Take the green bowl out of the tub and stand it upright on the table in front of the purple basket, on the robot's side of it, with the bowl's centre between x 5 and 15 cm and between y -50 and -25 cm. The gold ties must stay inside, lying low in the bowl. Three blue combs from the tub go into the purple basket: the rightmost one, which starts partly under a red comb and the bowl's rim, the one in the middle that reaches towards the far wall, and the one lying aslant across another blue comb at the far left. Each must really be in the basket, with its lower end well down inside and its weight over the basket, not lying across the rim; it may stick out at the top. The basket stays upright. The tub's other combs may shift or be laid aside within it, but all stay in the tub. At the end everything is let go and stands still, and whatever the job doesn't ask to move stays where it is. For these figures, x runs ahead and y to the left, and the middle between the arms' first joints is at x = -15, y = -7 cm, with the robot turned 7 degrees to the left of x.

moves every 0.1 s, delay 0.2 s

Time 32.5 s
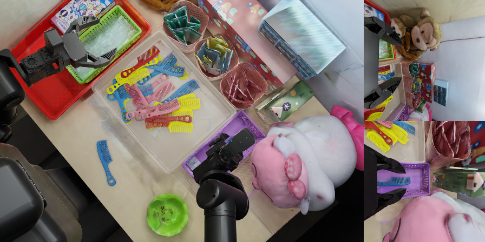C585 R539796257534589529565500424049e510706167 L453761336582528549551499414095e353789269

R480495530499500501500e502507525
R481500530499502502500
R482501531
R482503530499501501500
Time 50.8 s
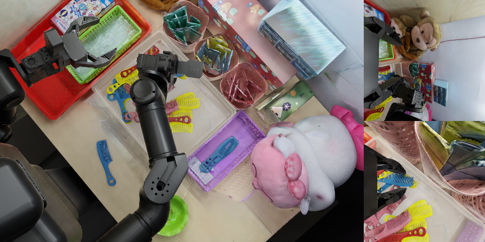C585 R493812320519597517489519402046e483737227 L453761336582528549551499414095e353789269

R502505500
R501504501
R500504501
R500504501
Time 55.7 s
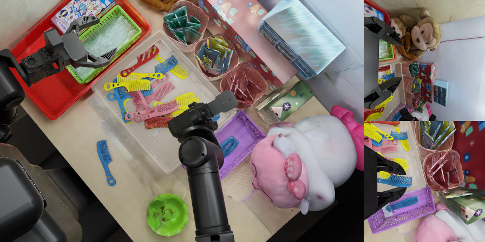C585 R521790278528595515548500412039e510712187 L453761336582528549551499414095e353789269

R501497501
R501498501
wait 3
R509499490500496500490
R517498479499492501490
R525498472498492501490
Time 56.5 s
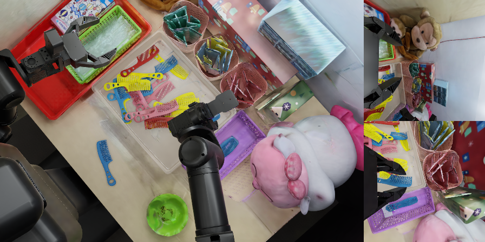C585 R523790276527595516553500415039e510711184 L453761336582528549551499414095e353789269

R525498473499491502490
R524498473499491502490
R524501473498491501490
R523505473498491501490e501504486
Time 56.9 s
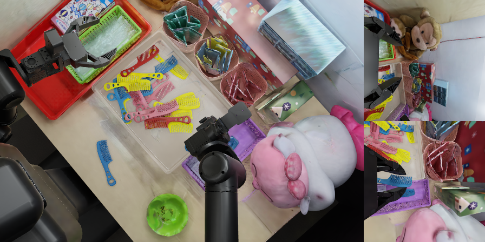C585 R531789266522596518563500422039e511709177 L453761336582528549551499414095e353789269

R521506476499493501490e500506489
R512518487500497502490
R505528495500498501490
R501526496
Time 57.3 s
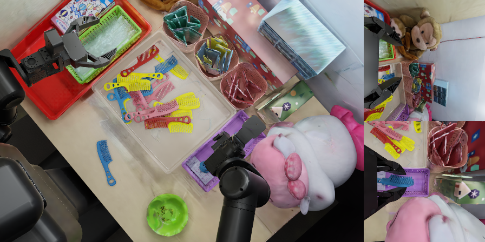C585 R539794258519596520571500430039e511711173 L453761336582528549551499414095e353789269

R500522498
R500520501
R499519499
R500515499
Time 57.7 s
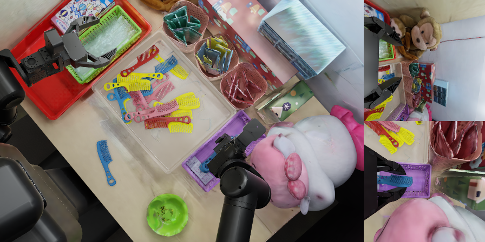C585 R540803257519596519572500430039e511714174 L453761336582528549551499414095e353789269

R500512500
R499507500
R499506500
R499508500
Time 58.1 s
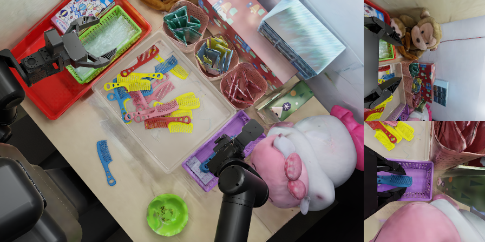C585 R540807257519596519572500430039e511716175 L453761336582528549551499414095e353789269

R499509499
R499509499
R500508500
R499506500499500500514
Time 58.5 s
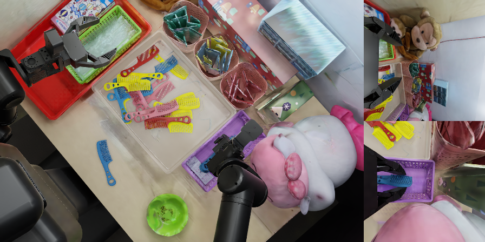C585 R540809257519596519572500430039e511717175 L453761336582528549551499414095e353789269

R499503499499500500511e500506500
R499502500500500500508e500506499
hold
hold
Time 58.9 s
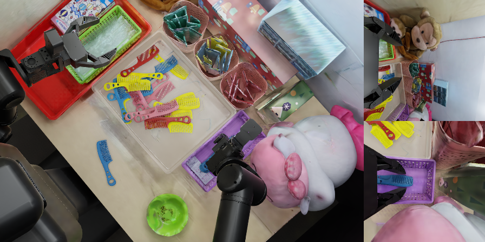C585 R540810257519596519572500430048e511718175 L453761336582528549551499414095e353789269

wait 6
R498484498
R496468496
R495451496
R492445494500500500500
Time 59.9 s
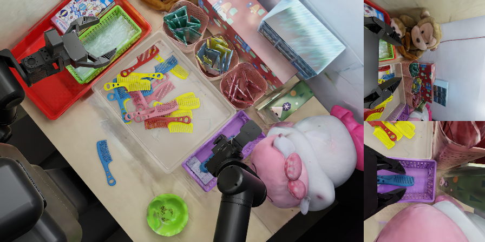C585 R539805256519597518571500430048e511716172 L453761336582528549551499414095e353789269

R482450485
R472459476
R477476481e496499473
R486487491e498503486
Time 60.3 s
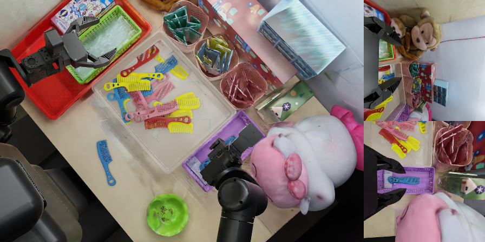C585 R532785249518597518571499429048e510710164 L453761336582528549551499414095e353789269

R490495494
R493495495
R494495496
R495495496
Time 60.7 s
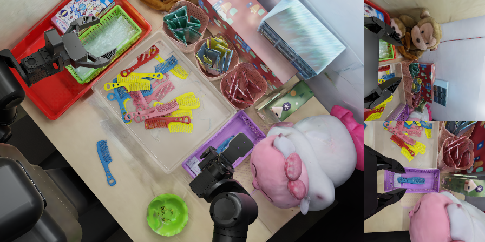C585 R527782246518597518571500430048e509710157 L453761336582528549551499414095e353789269

R495496496
R495496496
R496496497
R499497499
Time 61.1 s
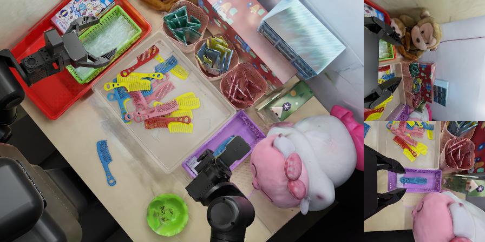C585 R525780244518597518571500430048e509710155 L453761336582528549551499414095e353789269

hold
hold
hold
hold
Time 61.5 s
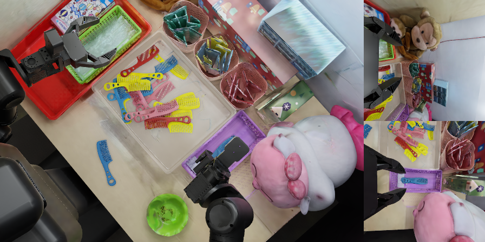C585 R525780244519597518571500430048e508710154 L453761336582528549551499414095e353789269

hold
hold
hold
hold
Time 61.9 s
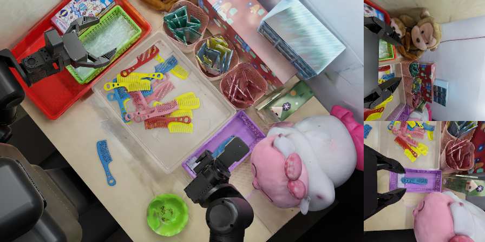C585 R525779244518597518571500430048e508710154 L453761336582528549551499414095e353789269

hold
hold
hold
hold
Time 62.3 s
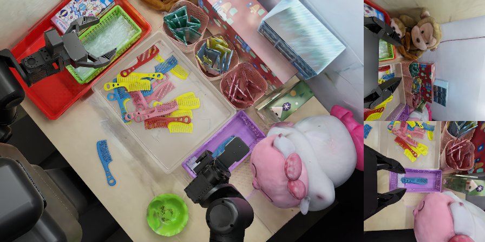C585 R525779244518597518571500430048e508710154 L453761336582528549551499414095e353789269

hold
hold
hold
hold
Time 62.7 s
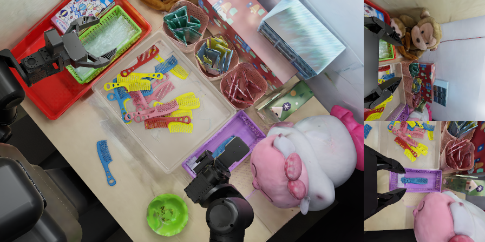C585 R525779244518597518571500430048e508710154 L453761336582528549551499414095e353789269

done
